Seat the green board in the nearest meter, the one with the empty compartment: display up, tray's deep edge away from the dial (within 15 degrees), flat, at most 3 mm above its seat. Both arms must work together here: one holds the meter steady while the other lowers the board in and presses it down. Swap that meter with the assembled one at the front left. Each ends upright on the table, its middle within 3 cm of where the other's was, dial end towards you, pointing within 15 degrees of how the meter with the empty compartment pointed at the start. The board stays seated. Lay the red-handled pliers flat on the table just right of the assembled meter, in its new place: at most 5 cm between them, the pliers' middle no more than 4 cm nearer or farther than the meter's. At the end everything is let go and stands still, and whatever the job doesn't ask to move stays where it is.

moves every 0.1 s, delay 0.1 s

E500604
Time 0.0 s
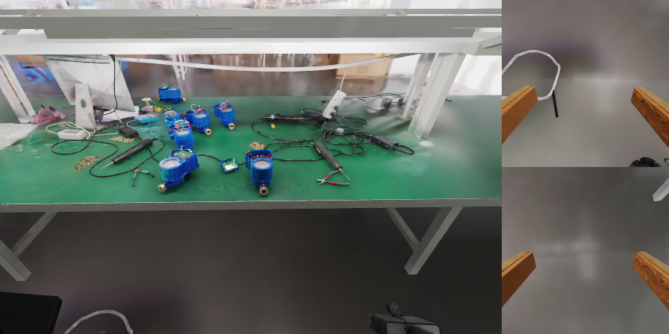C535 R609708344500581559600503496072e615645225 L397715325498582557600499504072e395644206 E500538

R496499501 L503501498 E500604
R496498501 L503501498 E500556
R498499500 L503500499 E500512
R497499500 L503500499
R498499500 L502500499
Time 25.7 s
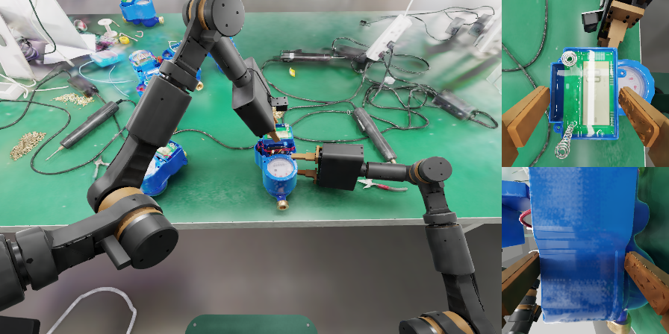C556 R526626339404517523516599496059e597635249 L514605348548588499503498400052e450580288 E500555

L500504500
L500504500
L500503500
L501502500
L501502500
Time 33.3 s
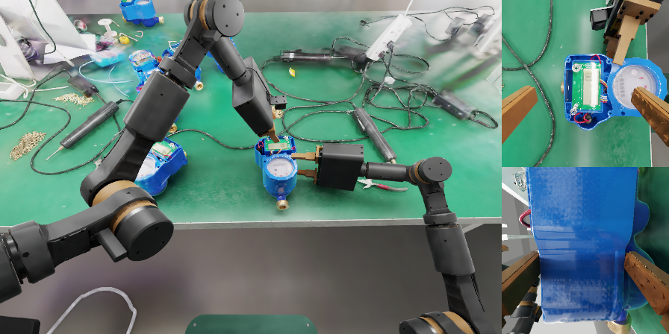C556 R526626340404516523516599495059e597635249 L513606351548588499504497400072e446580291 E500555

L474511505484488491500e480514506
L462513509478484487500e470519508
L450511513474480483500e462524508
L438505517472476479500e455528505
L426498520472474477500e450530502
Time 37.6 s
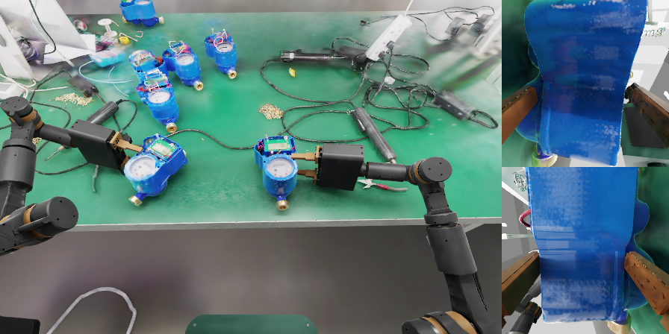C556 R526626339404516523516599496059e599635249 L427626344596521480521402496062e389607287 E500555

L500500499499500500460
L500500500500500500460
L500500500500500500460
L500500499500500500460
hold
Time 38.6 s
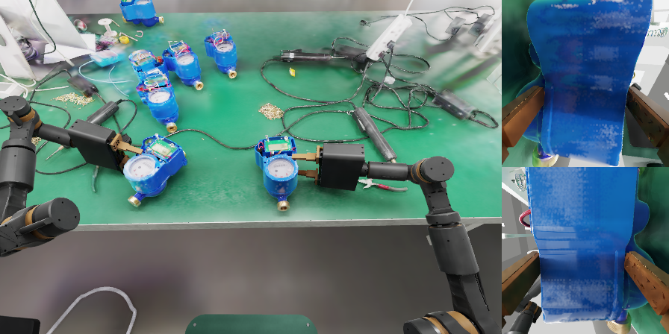C556 R526625339404518523518598495059e599635249 L427625343596522480522402497060e389607287 E500555

R500486501 L500487500e495500499
R500486500 L499489499
R500486500 L500487500
R500486501 L500486501
R500492501 L501492501
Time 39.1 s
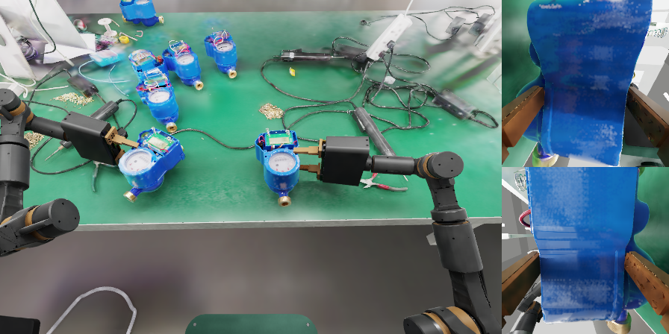C556 R526618339404518523518598495059e600634251 L427619343595522480522402497060e389607287 E500555

R500497501 L501497501
R500497500 L500498500
R500497500 L500498500
R500498501 L500498500
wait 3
L493491502500499500490e497497502
L475471507499494500490e489492504
L457449509500489500490e481488505
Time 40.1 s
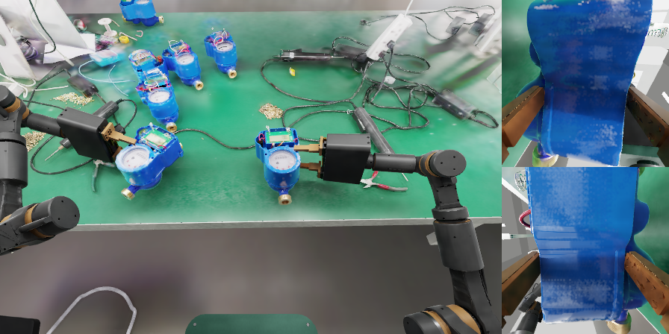C556 R527618339404518523517598495059e600634251 L423613344596521483521402499060e387605288 E500555

L445437506501487500490e476485505
L444437500501487500490e475483505
L453447494502488501490e479485503
L470467494502492501490e487491501
L489487498e495495501
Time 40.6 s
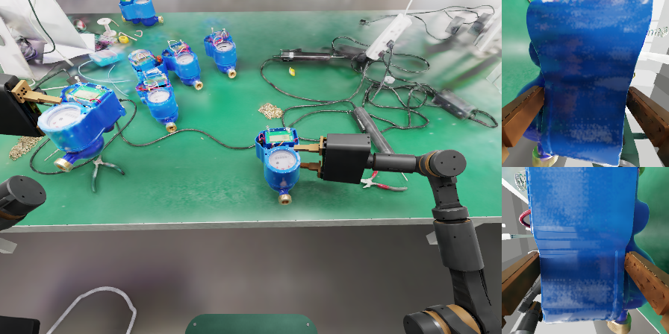C556 R526618339404518523517598495059e600634252 L398585344597522505522402502060e378599290 E500555

L499497500
hold
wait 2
R493498501e497499501
R473496505499499502490e491496507
R447494508497498503490e484492514
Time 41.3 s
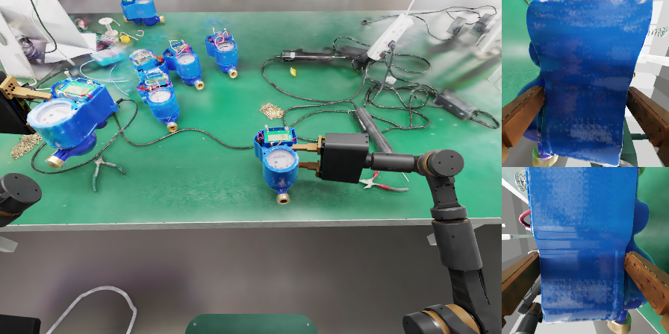C556 R522617341404517523516599495059e597632254 L398584344597522505522402502060e377599290 E500555

R426494507497498502490e478488520
R413494504498497502490e473485523
R407496500498497501490e469481524
R407498496e467479523
R414500492501499498490e467478521
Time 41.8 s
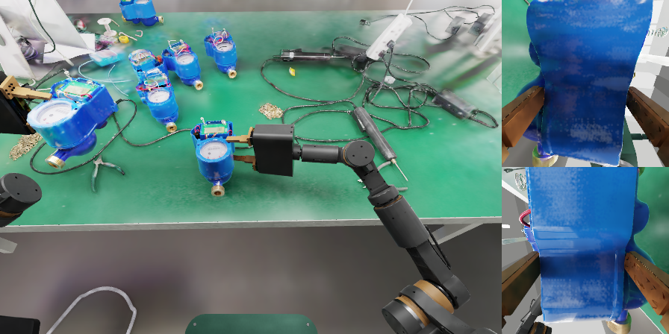C556 R475616343403515520513599491059e584625264 L398584344597522505522402502060e377599290 E500555

R425501490503500496490e470478517
R440501491504501497490e474480513
R456501492504500498490e480484509
R475500496503500499490e488490505
R492499498e496496502
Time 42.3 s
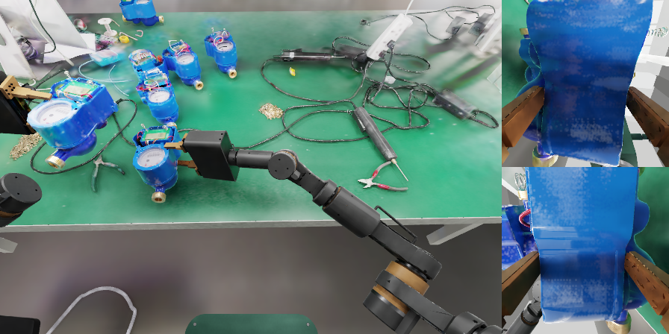C556 R447617340404518522517598496059e572616271 L398584344597522505522402502060e377599290 E500555

hold
hold
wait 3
R500504501
R500509500
R500511500
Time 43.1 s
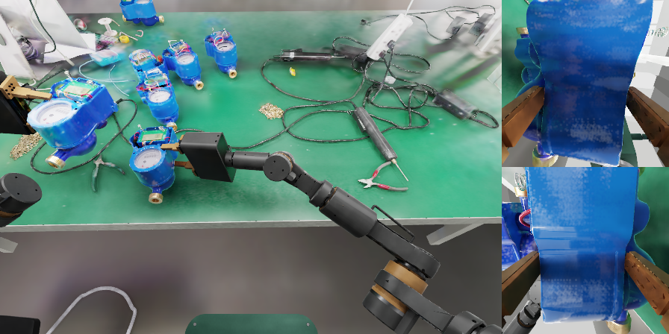C556 R447619340404518522517598496059e571616271 L398584344597522505522402502060e377599290 E500555

R499511500
R500511500e493503492
R500511500e493503491
R499508500
R500507500
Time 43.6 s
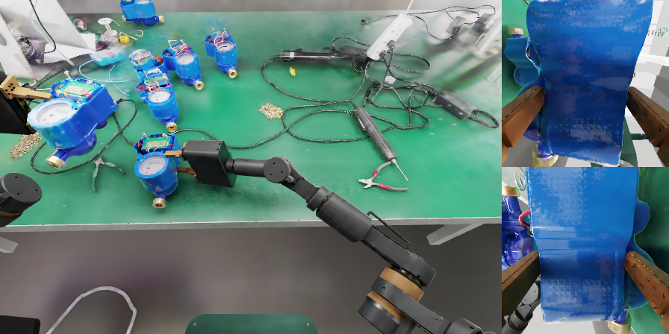C556 R447625340404518522517598496059e569617268 L398584344597522505522402502060e377599290 E500555

R500507500
R499507500
R500504499501500499514
R500501499501500499509
R500501500501500500505
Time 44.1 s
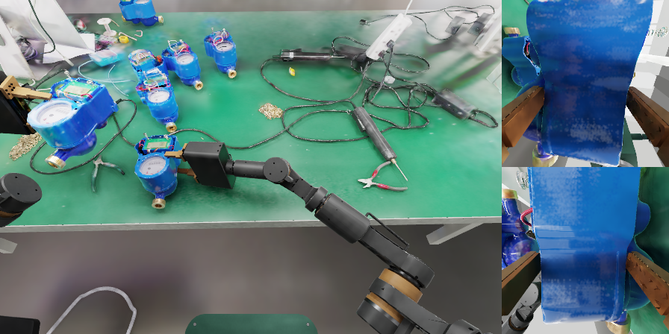C556 R446625340404516522515599496069e568618268 L398584344597522505522402502060e377599290 E500555

hold
hold
hold
hold
R503499499
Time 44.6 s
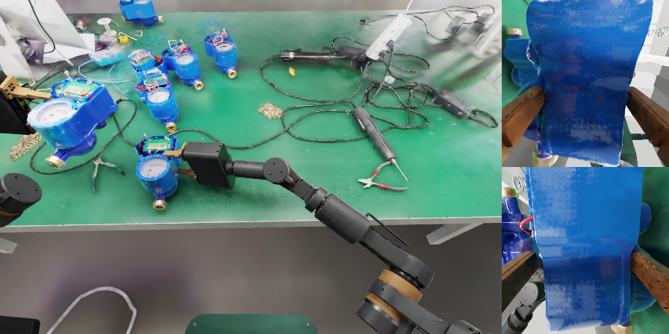C556 R446626340404516522515599496067e569618268 L398584344597522505522403502060e377599290 E500555

R507498498
R509498498
R510498498
R506498499
R505498499500500500505
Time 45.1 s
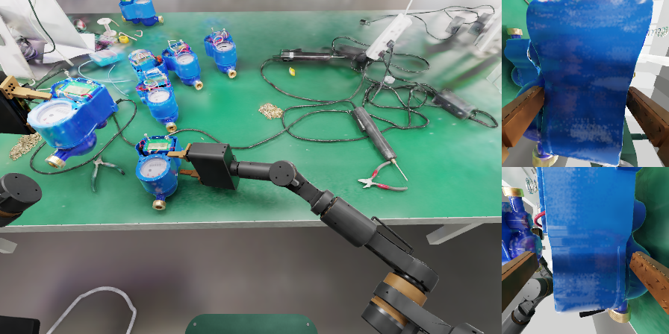C556 R450625339404515522515599496067e571620266 L398584344597522505522403502060e377599290 E500555

R507497499500500500505
R507498499e500503495
R506495499500500499491e499503495
R505490499500500500491
R505489499500499501486
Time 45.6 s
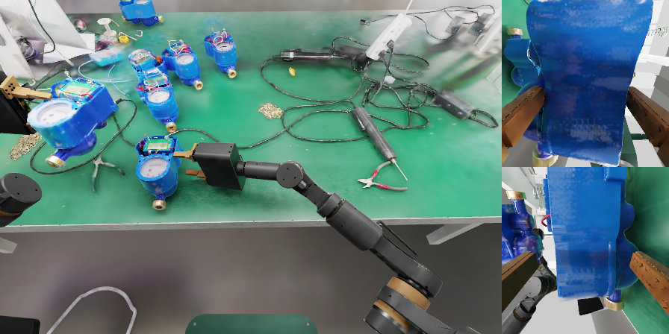C556 R453623338404516522516599496065e573622265 L398584344597522505522403502060e377599290 E500555

R505490500500500500489
R505489500501500500486
R504489498501500500490
R503494500500500500496
R501498500
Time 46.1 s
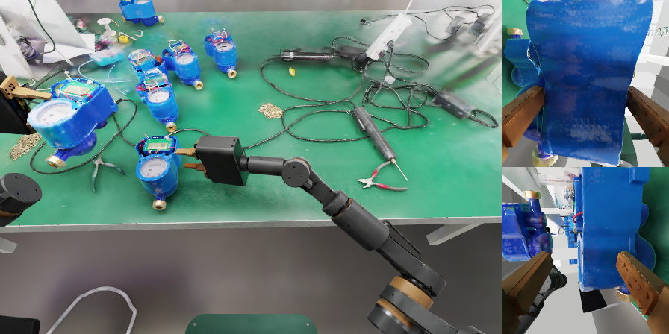C556 R455617337404515522515599496047e575622265 L398584344597522505522403502060e377599290 E500555

hold
hold
hold
R501500500e500500500
R506501501498500498500e502500501
R513502502495500497500e505500502
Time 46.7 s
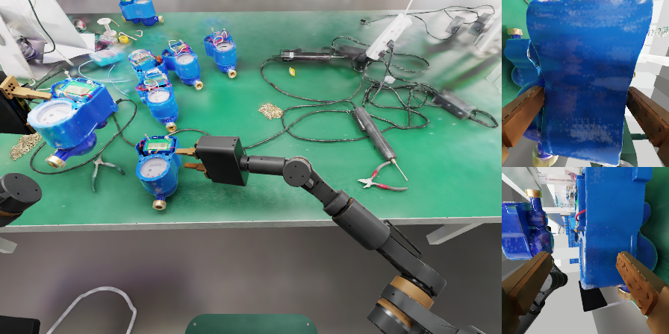C556 R456619337404518521517598494047e576622266 L398584344597522505522403502060e377599290 E500555

R519504504492500496500e508500503
R526507506490500494500e509500504
R533508507489501493500e512501504
R540509508487502492500e514501504
R547510509485504490500e515500505
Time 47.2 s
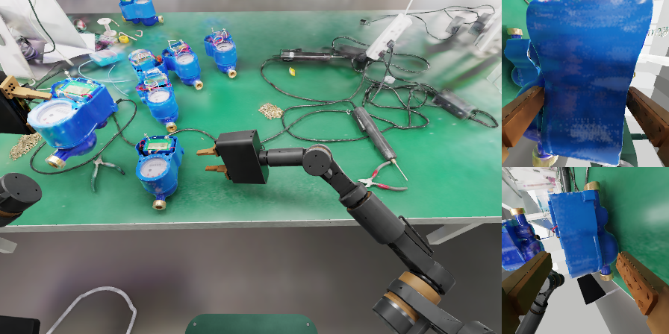C556 R472624340407533516528592473047e581623267 L398584344597522505522403502060e377599290 E500555

R554511510483507489500e517500505
R561512510482509488500e518500504
R568512511482511487500e518500504
R573511510481514487500e518500504
R578510507481517487500e519499504
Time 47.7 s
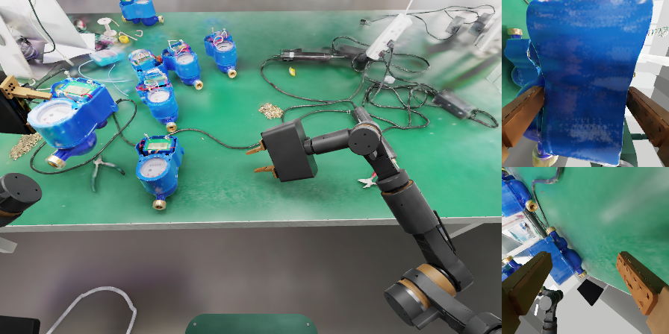C556 R507631344422560516539566436047e591623270 L398584344597522505522403502060e377599290 E500555

R581508505481519487500e519499504
R583506502481521487500e518498504
R583503498482523487500e518498504
R580501493483524488500e517498503
R576499489484524490500e516498502
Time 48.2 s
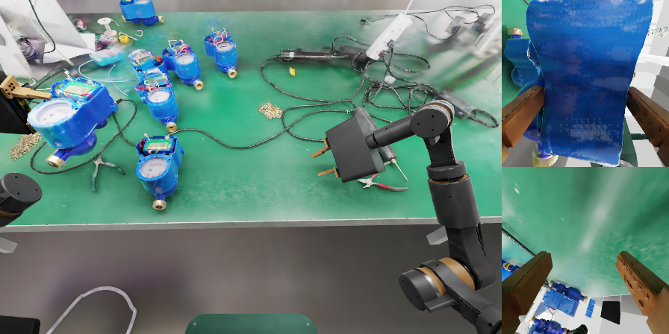C556 R553635343448584516516528405047e600622271 L398584344597522505522403502060e377599290 E500555

R571497486485523491500e515498502
R564496485487522492500e514498502
R556495484489521493500e512498501
R547495483491518494500e510498501
R536495486493514495500e508499501
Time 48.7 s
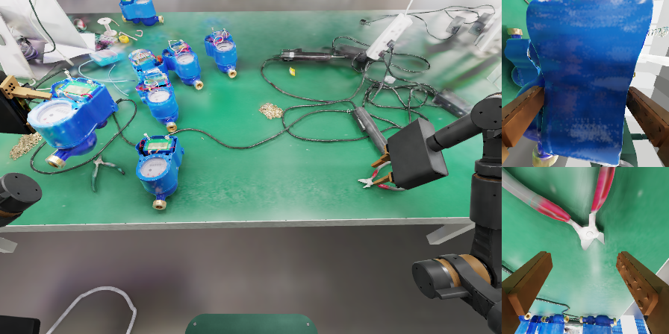C556 R587633334467594511477504403047e607622272 L398584344597522505522403502060e377599290 E500555

R525496489495510497500e506498501
R514498494497506499500e503499500
R504499498e501499500
hold
hold
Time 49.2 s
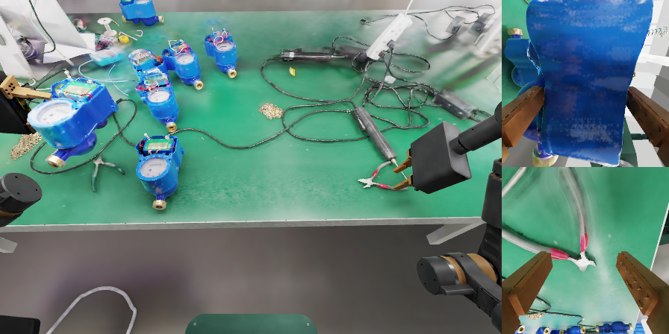C556 R594633331471595509467499405047e609621272 L398584344597522505522403502060e378599290 E500555

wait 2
L506499501499500501490e503500500
L524498504495500503490e511503501
L546495507492499504490e522507501
L566490505491499505490e532511501
L580484498491499504490e538511500
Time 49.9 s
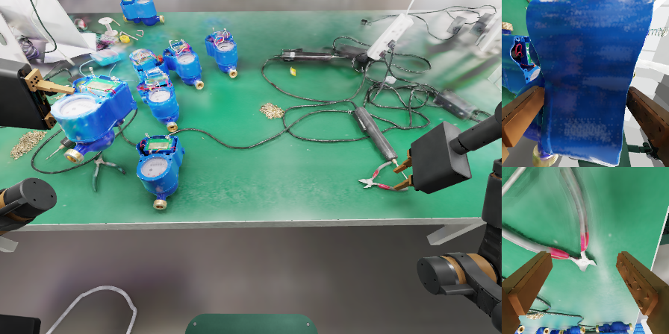C556 R594633331471595509467499405047e609621272 L416582347596529504528405514060e386601290 E500555

L587478489493500502490e541511498
L584473480494501499490e540509497
L574470474496502497490e536507496
L557472474498502496490e529504497
L533482482499502497490e518502497
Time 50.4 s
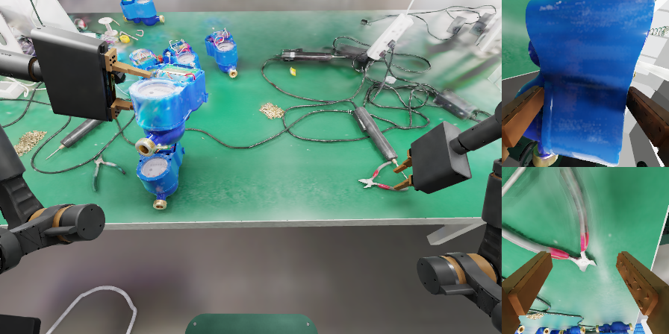C556 R594633330471595509467499405047e609621272 L457568337596527501526406524060e403606289 E500555

L512494493e506500499
hold
hold
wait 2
L502502502499499500490e500501498
L509511507499497500490e501508494
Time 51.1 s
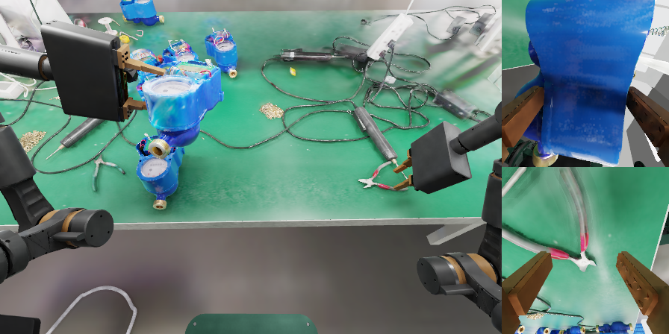C556 R594633331471595509467499405047e609621272 L460567336597526500525406524060e407608287 E500555

L519524513498494501490e502516487
L527536517498492501490e503523480
L532546517499491501490e505528474
L536554515500490502490e506530468
L539557510502490503490e506531464
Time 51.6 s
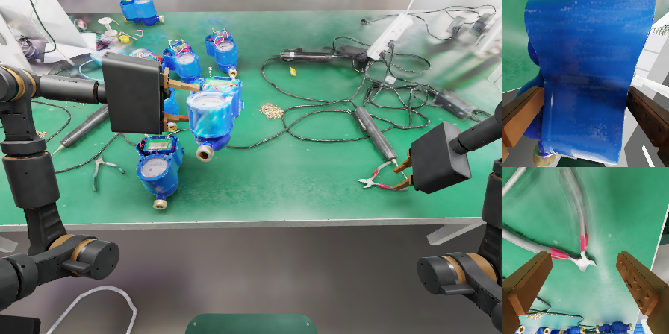C556 R594633331471595509467499405047e609621272 L475587346595528516522407529060e408619276 E500555

L540557502504491503490e507530460
L540554495507491502490e508529457
L539546489508493502490e508525456
L537537483508495501490e508520459
L533527480509496500490e507517462
